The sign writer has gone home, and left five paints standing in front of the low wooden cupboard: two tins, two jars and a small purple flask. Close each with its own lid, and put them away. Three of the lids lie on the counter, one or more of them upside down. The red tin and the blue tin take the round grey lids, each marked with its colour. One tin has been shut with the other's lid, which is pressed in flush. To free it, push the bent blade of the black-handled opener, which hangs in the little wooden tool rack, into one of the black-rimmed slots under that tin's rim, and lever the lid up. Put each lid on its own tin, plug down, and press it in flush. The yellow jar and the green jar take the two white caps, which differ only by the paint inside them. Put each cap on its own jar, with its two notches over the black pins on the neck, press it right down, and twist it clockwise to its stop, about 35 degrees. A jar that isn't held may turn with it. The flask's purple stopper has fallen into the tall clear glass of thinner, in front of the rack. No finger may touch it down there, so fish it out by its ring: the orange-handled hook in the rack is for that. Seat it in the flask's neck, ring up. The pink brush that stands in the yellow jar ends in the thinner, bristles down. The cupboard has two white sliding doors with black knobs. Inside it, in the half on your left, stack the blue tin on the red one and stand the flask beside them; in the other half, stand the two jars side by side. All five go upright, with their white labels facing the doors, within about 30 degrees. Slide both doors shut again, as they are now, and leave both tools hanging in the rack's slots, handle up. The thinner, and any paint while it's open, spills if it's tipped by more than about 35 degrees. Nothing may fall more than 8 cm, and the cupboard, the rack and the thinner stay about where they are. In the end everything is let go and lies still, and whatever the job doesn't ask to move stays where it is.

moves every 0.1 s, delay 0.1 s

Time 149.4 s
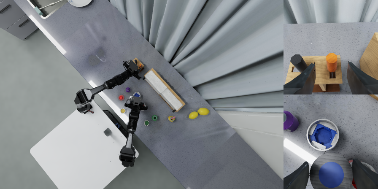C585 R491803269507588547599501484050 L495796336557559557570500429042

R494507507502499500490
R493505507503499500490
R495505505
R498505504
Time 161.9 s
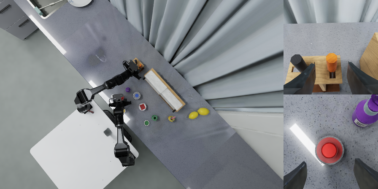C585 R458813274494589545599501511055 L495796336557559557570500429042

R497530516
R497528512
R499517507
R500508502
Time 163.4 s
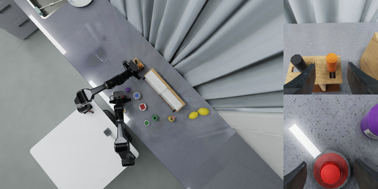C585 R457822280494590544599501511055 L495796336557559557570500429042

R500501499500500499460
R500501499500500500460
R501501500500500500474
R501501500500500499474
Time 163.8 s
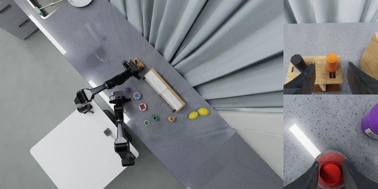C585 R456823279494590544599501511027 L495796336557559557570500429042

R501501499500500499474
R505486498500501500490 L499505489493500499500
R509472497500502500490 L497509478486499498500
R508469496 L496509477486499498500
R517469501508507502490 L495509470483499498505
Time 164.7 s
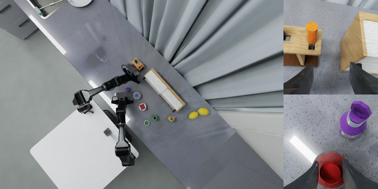C585 R464815279498584554600503499027 L493800322559571539571478433048

R533473501523514506490 L493509451476502498500
R523476502517509504490 L495507465483501499500
R522476500518509504490 L496506464483502499500
R523475497520509504490 L495507460480502499500
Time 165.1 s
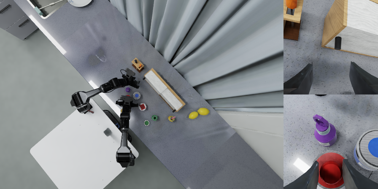C585 R473810278502573568599510486027 L492801310561576523570462439048

R519478498517507504490 L496506466483502499500
R520475496518507504490 L495505462482502500506
R521473492520507504490 L494505457480502499506
R517476495518506504490 L495505463482502500500
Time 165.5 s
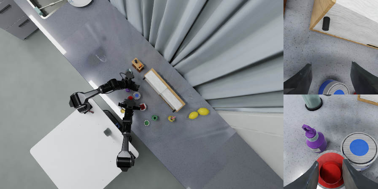C585 R479807274506562578597516480027 L491801300563577510568451446052

R517475492519506505490 L495504460480502500500
R518473488521506506490 L494503456478503500500
R515476490518505504490 L494504462482503500500
R514475487520504506490 L494502458480503499505
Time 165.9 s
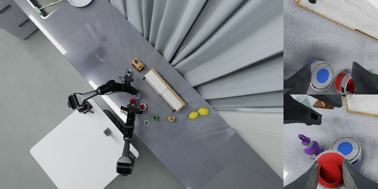C585 R484802269509550586594526476027 L489800289564576496567441454054

R513473482523504506490 L494500454477503499505
R510477487519503505490 L495501462480502500500
R509476482520502505490 L494499459479503499500
R509474476522502507490 L493497454476503499500
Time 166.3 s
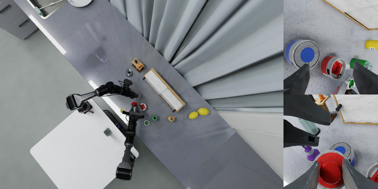C585 R487797262510535593591535477027 L488798279567573483564433463058

R507478482519502506490 L494499462480503500500
R504478480519501505490 L494497461478503500500
R503478474521500506490 L492495458476503500500
R504481478518500506490 L493497462478503500500
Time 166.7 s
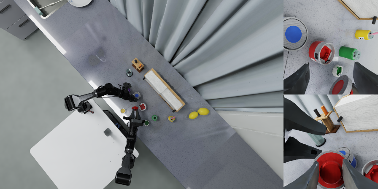C585 R488793253511519598587545481027 L487796270569567472562426473058

R501481476519499506490 L492495461477504500506
R499481472520499506490 L492493460476504500506
R499483474518499506490 L492494462477504501500
R498484471518498506490 L491492462476504501500
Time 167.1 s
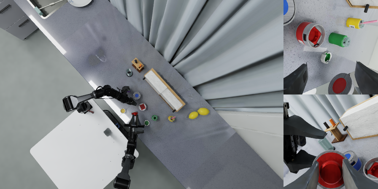C585 R488789242510502599583554490027 L485793262570560461559421485063

R497484469518498506490 L491491463476504501500
R496486470517497506490 L491491463476504501500
R498489484512498504490 L490489463475504501505
R500491497508499502490 L490489465475505501505
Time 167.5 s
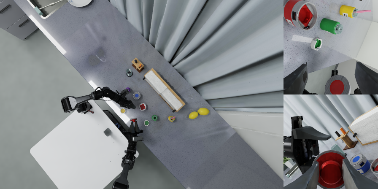C585 R486785231508487599580561501027 L483789255571552453558418498064

R502494505505500501490 L490489467475505501500
R503496506503500501490 L492491472479505501500
R503498506 L492492474480505501500
R504498506 L492492476481505502500
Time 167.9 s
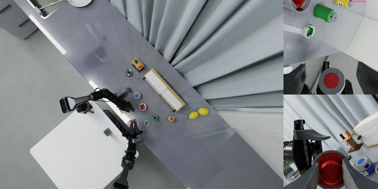C585 R485783230508483598579561504027 L482787250573544447556418509068

R504498506 L492493476481505502500
R503498507 L492493477482505502500
R503499506 L491493477481506502500
R503499505 L491492477481506502500
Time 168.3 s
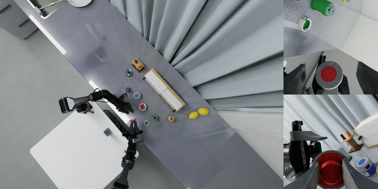C585 R486783231507482598579561505027 L481785247573539444556418515068

R502499503 L492493478482506502500
L494494481485506502500
L495495483486506502500
L495496484487506502500
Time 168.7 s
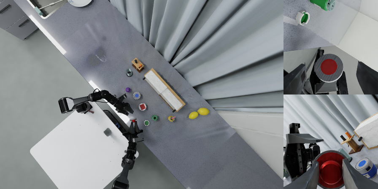C585 R486783232508482598578562505027 L480784245573536442556419519068

L495496484487505502500
L495496484487505502500
L496496486489505502500
L497497490491504501500
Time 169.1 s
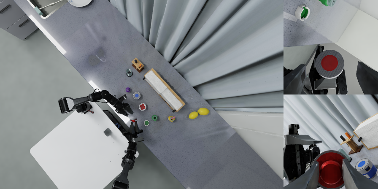C585 R486783232508482598579562505027 L479783243572534439556421522068

L499499494494502501500
L500500497497501501500
hold
hold
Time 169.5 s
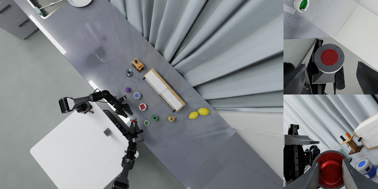C585 R486783232508482598579561505027 L479783242570531436558422526068

hold
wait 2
L508505495499500499500
L515509491
L519511490500499498500
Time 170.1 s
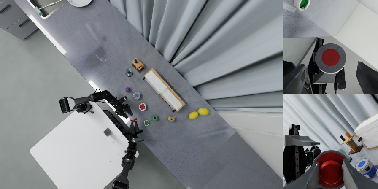C585 R486783232508482598579561505027 L479784240569530435558423526068

L518509493501497497500
L515503494502498496500
L512500495502498497500
L510498495502499497500
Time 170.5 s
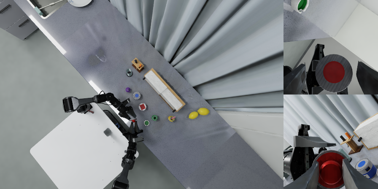C585 R486783232508482598579561505027 L485788237570530435558423527068

L509495496502499497500
L508494497502500496500
L502493497502501496500
L497493497502502497500
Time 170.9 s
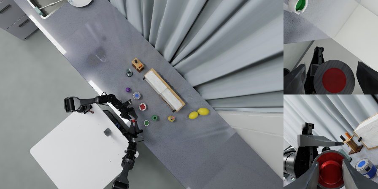C585 R486783232508482598579561505027 L487789235571529435557423528068

L496492497501502497500
L497493498501501497500
L497493498501501497500
L496493498502501497500
L496494498502501498500
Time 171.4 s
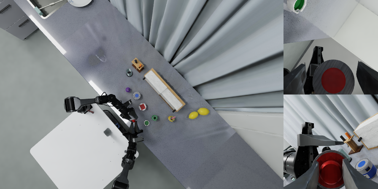C585 R486783232508482598579561505027 L487788234571529435557423528068

L496494498502501498500
L497494499502501498500
L497496499
L498498500
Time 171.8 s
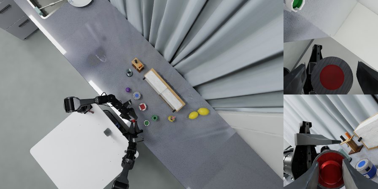C585 R486783232508482598579561505027 L487787234571528435556422527068

hold
hold
L500499500500501500460
L500499500500500500460
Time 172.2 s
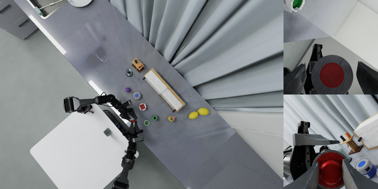C585 R486783232508482598579561505027 L486787234570529435556421526061

L501499501500500499460
L501500500500500500460
L500500500500500500460
L500499500500500500460
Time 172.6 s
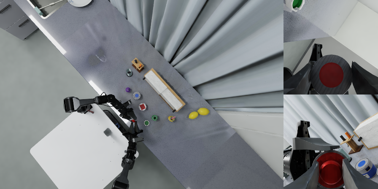C585 R486783232508482598579561505027 L486787234570529435556421526051

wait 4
R500500500500500500522
R500500500500500500522
R500500500500500500517
hold
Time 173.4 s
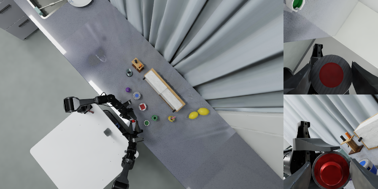C585 R486783232508482598579561505046 L486787234570529435556421526051

hold
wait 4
R504506486498502499500
R507511472496504498500
R507513470496504498500
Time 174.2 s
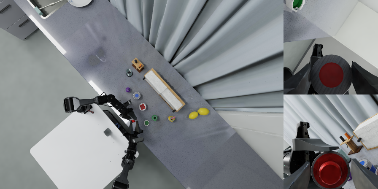C585 R487783230509482598579561504047 L486787234570529435556421526051

R517511481493509496500 L496510496507503502490
R528507492492514493500 L492520492513507505490
R537507496489518492500 L490527491519509506490
R541507497488519491500 L490529493521509506490
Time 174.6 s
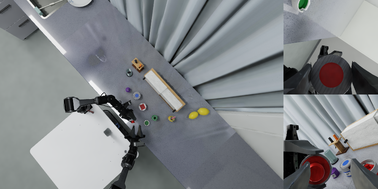C585 R493786224519487597582556492047 L485790232566536434559421516051

R541507495487519492500 L491530497522508505490
R540508493486518493500 L492530500522508505490
R539509490485518494505 L494530504523507504490
R539508488485517495505 L495530507523507504490
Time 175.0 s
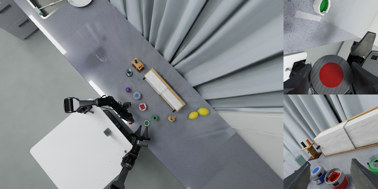C585 R506789222538499593583546467048 L480797230556554437563423491051

R537508486484516495500 L497531511524506504490
R536509484483515496500 L498531514524505503490
R534509482482514497500 L500529518525504502490
R532509480481514498500 L503527521525503501490
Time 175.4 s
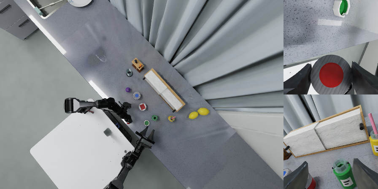C585 R519792218554513583577534445052 L476804231546570446565431467051

R530510478480512499505 L505525523526503500490
R527510476480511500505 L507524525526503499490
R523511475479509501500 L510521527527503497490
R520511474478507502500 L514518529527503495490
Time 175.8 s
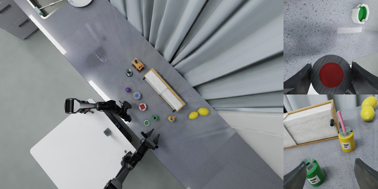C585 R529796211564530571568520429056 L474810236541583462563444447051

R515510473478505504500 L518513531527503493490
R511509472478502506500 L521509532527503491490
R504508473478498508507 L525505531527503489490
R498506475479494510507 L527502530527504488490
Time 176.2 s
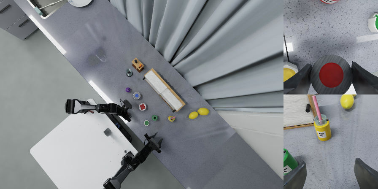C585 R534799203566549557563505423058 L475814243540590481560459431051

R489503479482490511505 L529498528527505487490
R484500482484486511500 L531495527528506486490
R477496486487482510500 L533491524527508484490
R472493491490480510500 L534488522527509484490
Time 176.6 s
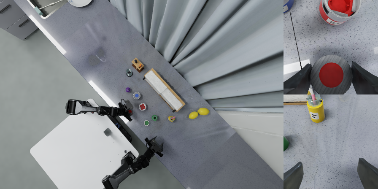C585 R533799196555565552571498429064 L478815249544590501555474421051

R471491495493480508505 L533486517525510484490
R473492498496482507505 L531485512522510485490
R475493500498484507500 L529485509518510486490
R477495501499487507500 L527486507516510487490
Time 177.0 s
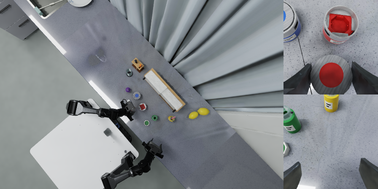C585 R528795194541572556583495444069 L483813254551584515549486414051

R481498501500491507500 L523488505512509489490
R485501501500495506500 L523488503512509490490
R488504501501498506500 L523488502513510490490
R490505501501499506500 L524486501515511489490
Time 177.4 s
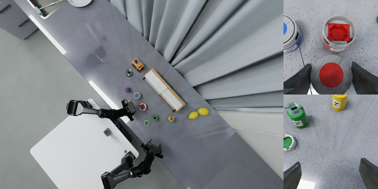C585 R525793193537573558587495450069 L485812255555581519546490411051

R490506500501499506500 L525484500515512488490
R491506500501500506500 L525484500515512488490
R491506500500499506500 L522487500512510490490
R490506501501499506500 L519489499510509491490
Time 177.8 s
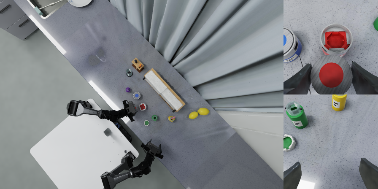C585 R526793193537573557587495450069 L488810255559577523541496409051

R490506501500499506500 L517490499508508492490
R490506501500499506500 L517490499508508492490
R490506501501499506500 L516491500508508493490
R490506501500499506500 L516491500508508493490
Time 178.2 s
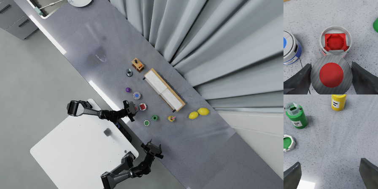C585 R526794193537573557586496450069 L488810255560576524540497409051

R492505501500499504500 L514491500507507493490
R495502501501499503500 L511493500506506495490
R497501501 L507495501504504497490
R498500501 L503498501503502499490
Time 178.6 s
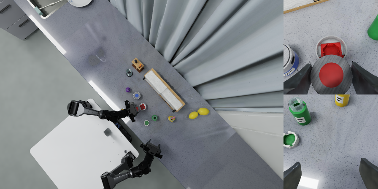C585 R523795193534575557587499450069 L492808255565572523535499406051

hold
hold
hold
hold
